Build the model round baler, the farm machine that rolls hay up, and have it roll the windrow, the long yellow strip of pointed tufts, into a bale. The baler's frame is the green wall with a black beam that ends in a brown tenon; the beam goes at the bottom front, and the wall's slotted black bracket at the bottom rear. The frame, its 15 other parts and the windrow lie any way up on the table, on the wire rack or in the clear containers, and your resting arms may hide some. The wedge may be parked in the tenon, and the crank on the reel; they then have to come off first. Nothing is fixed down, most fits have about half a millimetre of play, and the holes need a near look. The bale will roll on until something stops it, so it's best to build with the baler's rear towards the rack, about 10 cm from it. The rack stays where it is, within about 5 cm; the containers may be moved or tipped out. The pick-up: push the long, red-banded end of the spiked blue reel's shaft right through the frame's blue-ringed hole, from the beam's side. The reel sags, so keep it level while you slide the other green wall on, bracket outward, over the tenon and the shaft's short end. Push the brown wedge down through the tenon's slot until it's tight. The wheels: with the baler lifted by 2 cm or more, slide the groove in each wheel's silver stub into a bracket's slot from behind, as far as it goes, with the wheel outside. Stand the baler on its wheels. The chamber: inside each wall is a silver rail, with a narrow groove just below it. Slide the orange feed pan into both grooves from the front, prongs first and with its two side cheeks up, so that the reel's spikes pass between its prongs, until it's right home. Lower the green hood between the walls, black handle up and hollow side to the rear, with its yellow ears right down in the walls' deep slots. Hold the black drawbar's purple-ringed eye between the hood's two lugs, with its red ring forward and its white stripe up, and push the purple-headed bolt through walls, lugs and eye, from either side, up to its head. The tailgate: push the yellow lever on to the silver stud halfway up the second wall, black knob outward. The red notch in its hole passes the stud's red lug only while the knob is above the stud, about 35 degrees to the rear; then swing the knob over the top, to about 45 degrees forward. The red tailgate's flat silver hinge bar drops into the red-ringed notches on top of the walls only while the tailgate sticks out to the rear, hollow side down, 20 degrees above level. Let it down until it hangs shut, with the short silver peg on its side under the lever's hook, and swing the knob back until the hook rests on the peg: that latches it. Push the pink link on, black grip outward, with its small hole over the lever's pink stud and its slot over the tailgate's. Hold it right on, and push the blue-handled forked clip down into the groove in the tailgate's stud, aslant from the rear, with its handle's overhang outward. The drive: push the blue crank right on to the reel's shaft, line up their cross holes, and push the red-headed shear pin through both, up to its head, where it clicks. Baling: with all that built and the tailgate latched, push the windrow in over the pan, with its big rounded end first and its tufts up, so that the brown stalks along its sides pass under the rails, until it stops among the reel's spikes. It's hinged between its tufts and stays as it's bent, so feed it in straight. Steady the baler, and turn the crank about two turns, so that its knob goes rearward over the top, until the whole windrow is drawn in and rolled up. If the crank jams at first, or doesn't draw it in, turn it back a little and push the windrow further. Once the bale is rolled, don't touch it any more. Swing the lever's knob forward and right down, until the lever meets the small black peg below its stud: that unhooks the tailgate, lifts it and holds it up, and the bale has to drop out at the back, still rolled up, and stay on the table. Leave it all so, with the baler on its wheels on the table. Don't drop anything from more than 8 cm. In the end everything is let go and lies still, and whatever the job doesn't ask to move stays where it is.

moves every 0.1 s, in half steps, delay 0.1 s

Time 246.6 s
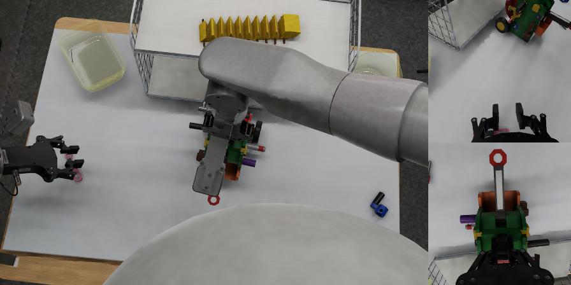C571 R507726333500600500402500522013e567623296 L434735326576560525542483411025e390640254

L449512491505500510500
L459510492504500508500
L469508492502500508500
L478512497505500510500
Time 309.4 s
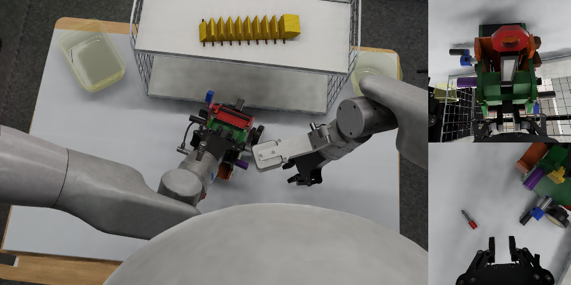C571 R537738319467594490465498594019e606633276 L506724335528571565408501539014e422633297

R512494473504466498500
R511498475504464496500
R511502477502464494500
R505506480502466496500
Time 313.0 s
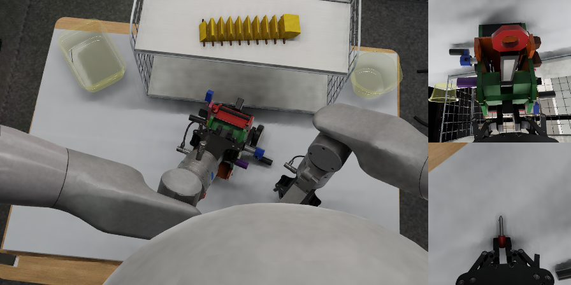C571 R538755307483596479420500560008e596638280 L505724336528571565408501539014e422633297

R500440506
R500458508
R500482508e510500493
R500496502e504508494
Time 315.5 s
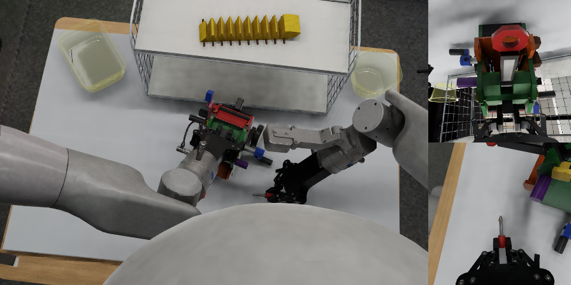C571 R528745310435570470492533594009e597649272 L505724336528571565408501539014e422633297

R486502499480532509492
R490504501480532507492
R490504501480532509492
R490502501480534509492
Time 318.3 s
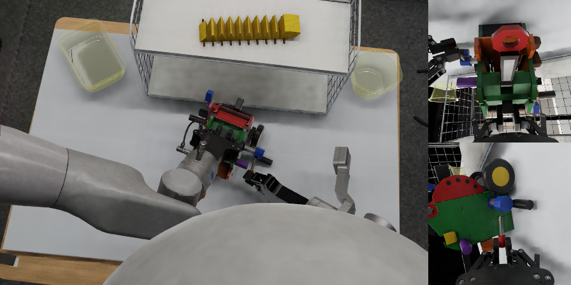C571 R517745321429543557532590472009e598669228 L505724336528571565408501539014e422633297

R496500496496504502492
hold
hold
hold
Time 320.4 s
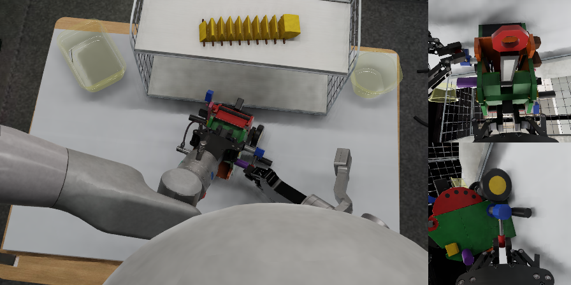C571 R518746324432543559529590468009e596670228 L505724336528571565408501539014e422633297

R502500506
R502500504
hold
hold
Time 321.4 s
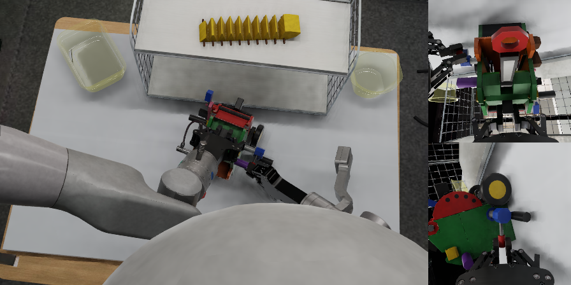C571 R518746325433543560529590468009e596670229 L505724336528571565408501539014e422633297

R502502506
R502500506
hold
hold
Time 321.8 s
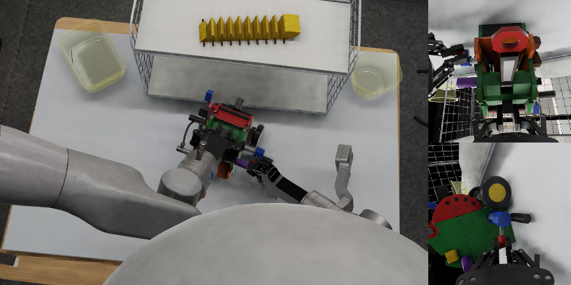C571 R519746326433543560529590468009e595670229 L505724336528571565408501539014e422633297

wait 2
R502502506500502498492
R505502510502504498492
R505502512
R505502512
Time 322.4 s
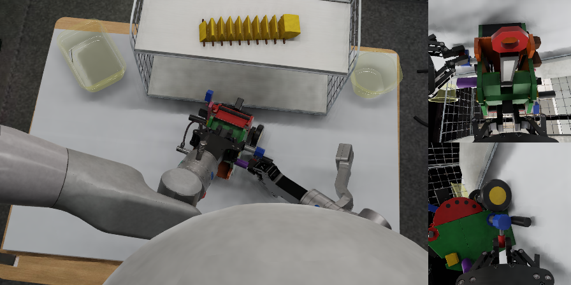C571 R519747327434543561529590468009e595670230 L505724336528571565408501539014e422633297

R507502514
R507502512
R504502508
hold
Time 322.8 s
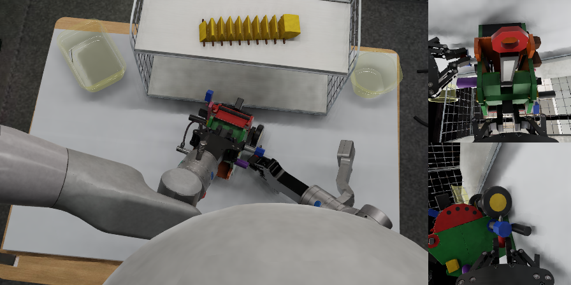C571 R520747329434543561529590468009e594671231 L505724336528571565408501539014e422633297

hold
hold
R500500500 L502500500500500500514
R498500498 L502498500500500500508
R498500498500500500514 L497490490500500500506
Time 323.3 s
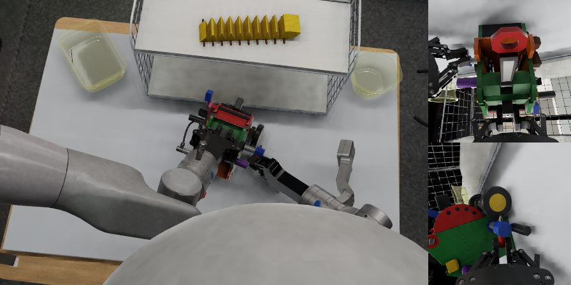C571 R520747329434543562529590468009e594671231 L505724336527571565408500539018e422633297

R498502496498498500505 L497480482
R503498490 L494468472
R511494485 L492458468
R519488477 L498462492494488492500
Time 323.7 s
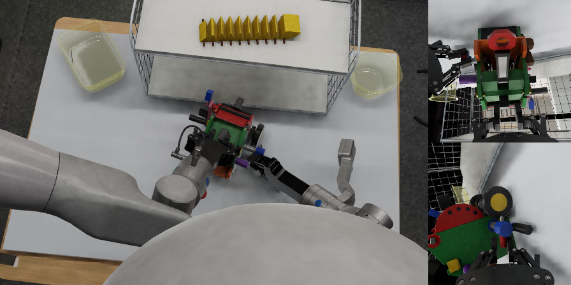C571 R520746329434543561529590468014e595670231 L503721332527572565408500538022e419631296

R524488471 L505470520487476487500
R521494477510490493500 L510468537487470485500
R515502483519480489500 L506468540487470487500
R511504489523476487500 L506464542485470487500
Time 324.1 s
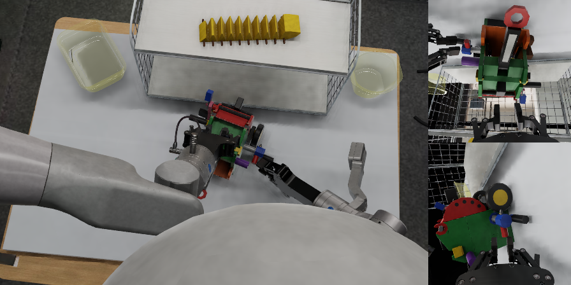C571 R524744326432541561533591475013e599668228 L502716334521576561403510521022e418630296

R516504491523474485500 L508462542485470487500
R518502493523474485500 L509460546487470487505
R520502493521476485500 L509462544487470487505
R520502493521476487500 L507460546487470485509
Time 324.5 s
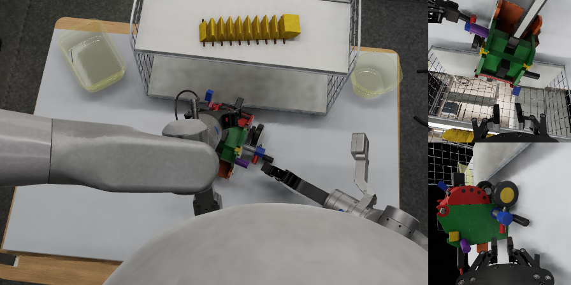C571 R527744324426538555545589498013e602666232 L502710342514582555402519497024e419629297

R520502493523476487500 L507460544485470485507
R522502495523476485500 L505460546485470487510
R522502493523476485500 L507460546487470487507
R524500493523476487505e507494512 L507460546487470487509e519474517
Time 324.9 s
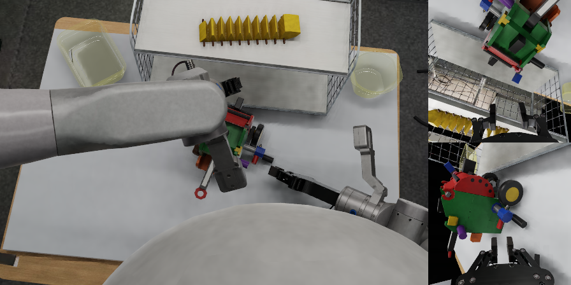C571 R530744323420537548551583521013e604664237 L501704349510588547407525473035e421628298

R522502493523476487505 L507460544485470487506e521470519
R522500495523478487506 L505458548487470487509
R518500493523476487500 L505462544485470487507
R520502493523476485505 L504464542485470487507
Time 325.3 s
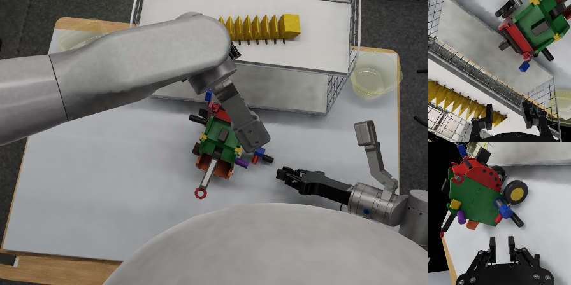C571 R534743322416537540553572545019e605662240 L501698357509592538418528450045e424624301

R520502495523476485500 L506464542487468487500e527470516
R520500495523476487500 L506468540485468487500e527464518
R520502495523476487500 L503466544487470489500
R516504493523476485500 L502470538485470489500
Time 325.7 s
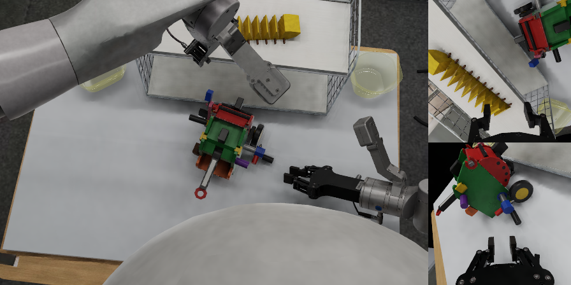C571 R538743321414539532550557565022e606660244 L501692364510595528435528429050e429620304

R514504493523476485500 L506474534485470489500
R512502493523476487500 L508476532485470487500e531476512
R512504495523476487500 L508480528485470487500e531472512
R508506496523476487500 L502480534487470491500
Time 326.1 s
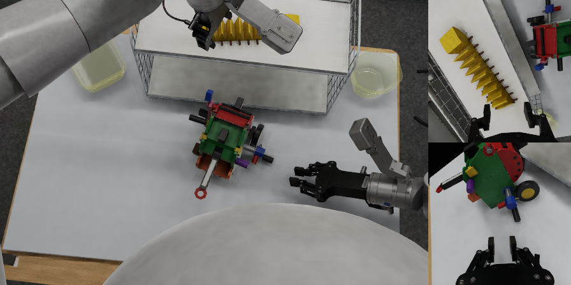C571 R541744320413543524542539582022e607659247 L502689370513597518454522414050e435617306

R504506496523476487500 L505486526485470489500
R498506496523476487500 L509490521483468487500
R496506498523476487500 L509494518483470487500e532488506
R496504498514486491500 L509498510492482492500e520482505
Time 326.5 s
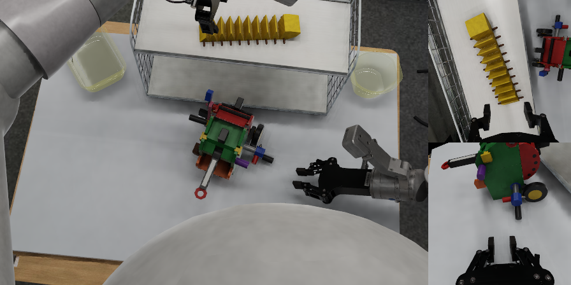C571 R542745319414548517529520594022e606657250 L502687375518598510476514404050e441616307

R494506498514486491500 L501496514494482496500
R492510494519480489500 L507500510487476491500
R494504498514486493500 L506500508490482493500
R492506500510488495500 L506506502492486494500
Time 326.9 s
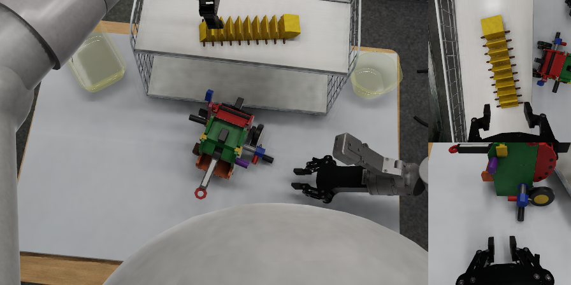C571 R541746319416552513519506598022e606657253 L502687377522597505492507401050e445614308

R490510499514486491500e490506503 L510508499490482493500
R486508499516484491500e492506502 L510510499490480493500e518496501
R488502497508492498500 L508504500494490496500e512492501
R494502496 L498498506
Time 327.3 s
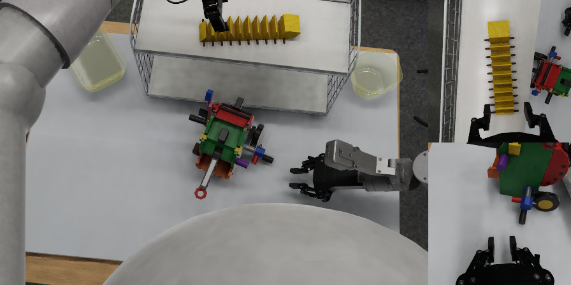C571 R540747320417555510510497599022e605657254 L504689376527596501504500400050e447615308

R498502496 L504496502
R498502496 L506498500
R498502496 L504498500
R498502496 L504496500
R498502496 L504498500
L504498500
hold
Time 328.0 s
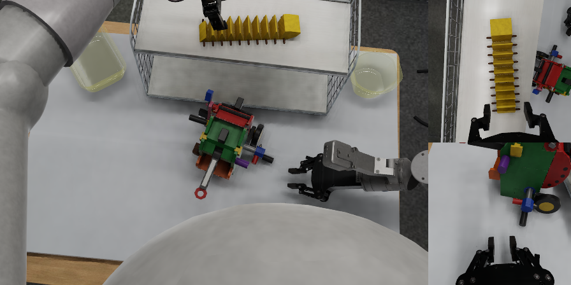C571 R539747320417555510510496599022e605657254 L504688377526597501504500400050e448615308

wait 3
L504510500
L506522502
L510540501
L512550501500496500500
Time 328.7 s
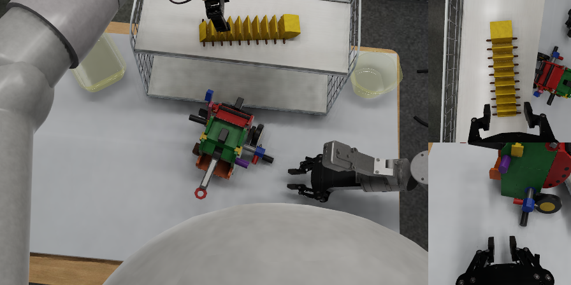C571 R539747319417555510510496599022e605657254 L505691377526596502504501400050e450616308

L512548497
L508542498
L506530500
L504524500
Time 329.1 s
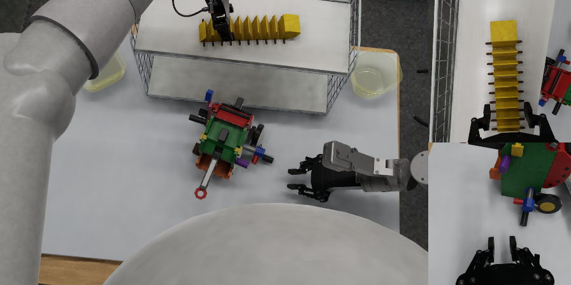C571 R539747319417555510510496599022e605657254 L507699377526596502505501400050e454620307

L500514500500500500472
L498508498498500500472
L498504500500500500481e506494502
L498502500500500500488
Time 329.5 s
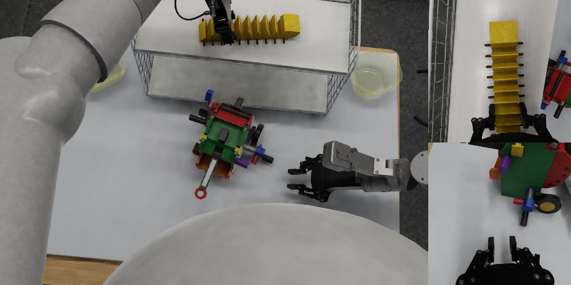C571 R539747319417555510510496599022e605657254 L508701377527596502505500400035e456621307

L492504500500502502488
L496502500500500502488
L500494498
L500484498
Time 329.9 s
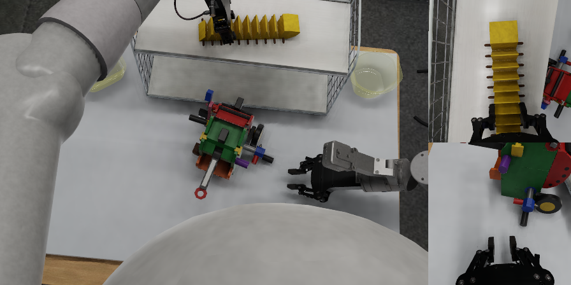C571 R539747319417555510510496599022e605657254 L508701377526596502505500400035e456620307

L498460500
L498440502
L500458504
L500484502
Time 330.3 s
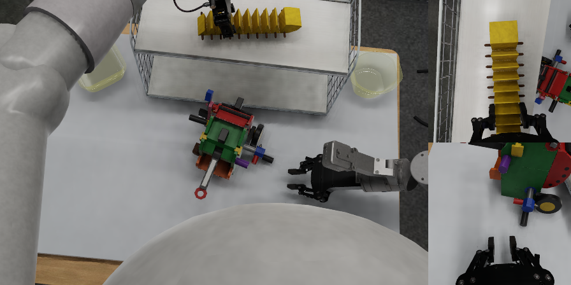C571 R539747319417555510510496599022e605657254 L507694377526597502505501400035e453617308

L500498498
hold
hold
hold
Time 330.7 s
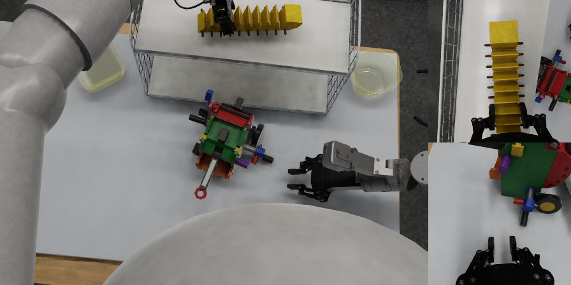C571 R539747319417555510510496599022e605657254 L508693377526597502505501400035e453616308

hold
hold
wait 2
L525500483496502492490
L550500463491502484490
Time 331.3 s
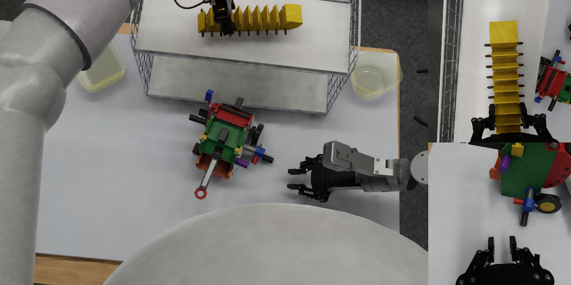C571 R539747319417555510510496599022e605657254 L508693377527596501505500400035e452616308

L544502465491502486490
L542504464491502484490
L551502455489500481490
L555504451489500481490
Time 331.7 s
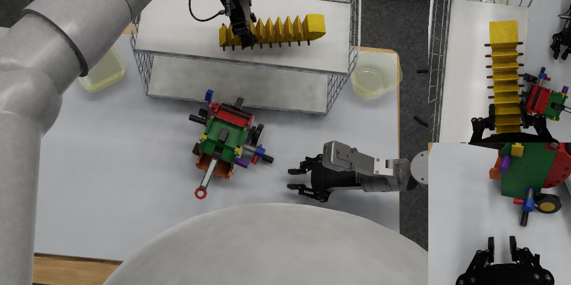C571 R539747319417555510510496599022e605657254 L518692369538593495503493400035e450618308

L553502449489500479490
L551502445487498475490
L539504456489496479490
L535508454487494477490e469528490
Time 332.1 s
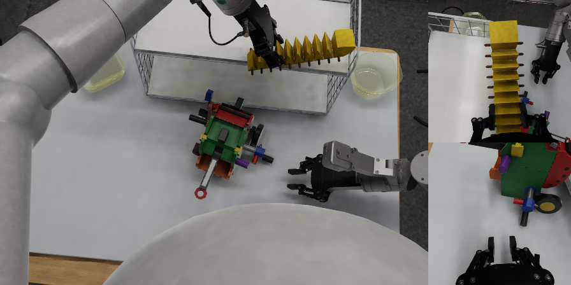C571 R539747319417555510510496599022e605657254 L529692359552585488503485401035e445624306

L539510446484490473490e463540484
L523532445485486475490
L517544441485482475490
L506536460489488485490
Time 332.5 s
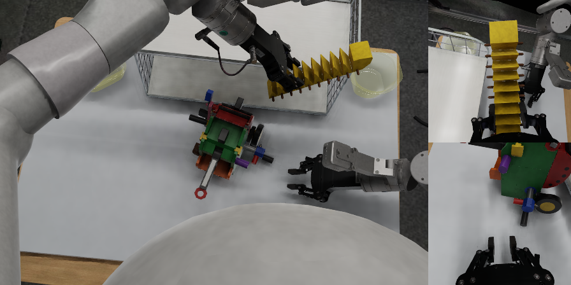C571 R539747319417555510510496599022e605657254 L535695349567572486507474404035e438632302

L502536458489486487490
L501538454487480485490
L493542454487484489490
L489538457489484491490
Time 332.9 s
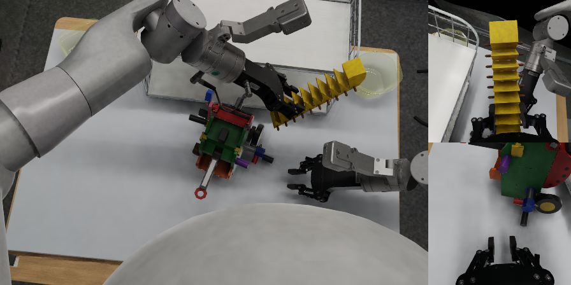C571 R539747319417555510510496599022e605657254 L535703341576564489516465408035e430643295

L487538453487480491490
L483542451488482493490
L477536453488480495490
L467534450486476497490
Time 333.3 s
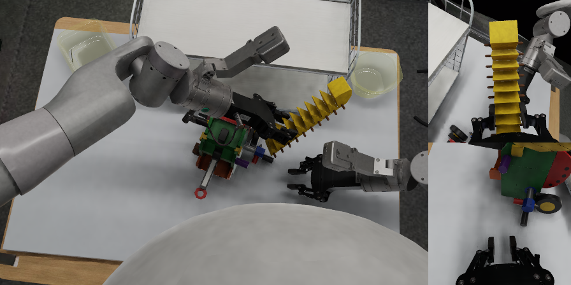C571 R539747319417555510510496599022e605657254 L533710332580559494525457413035e422650286

L467532454488480499490
L471532452490488505490e471524448
L473534447492492506490e475520453
L473536445492494508490
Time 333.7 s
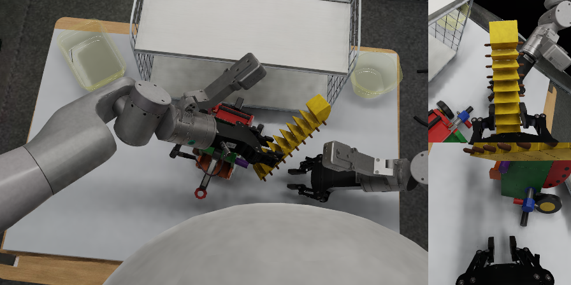C571 R539747319417555510510496599022e605657254 L526717323580560500536452420035e415655276

L475538443497500512490
L479538441499504514490
L478540437499506516490
L474540439499508518490
